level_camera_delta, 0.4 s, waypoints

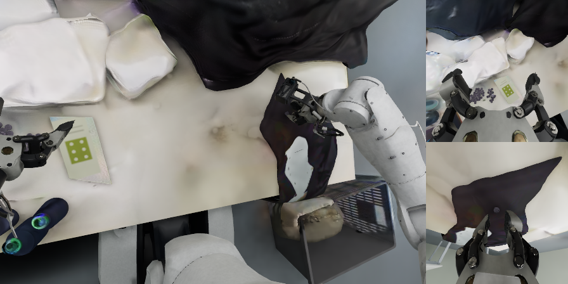R 507 669 86, 0 100 1, 59 -1 81, 31. L -150 455 49, 22 59 78, 96 3 -29, 120. Camera 717, 33 94 -1, 94 -33 0

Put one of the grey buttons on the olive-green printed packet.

R500509497500500500499
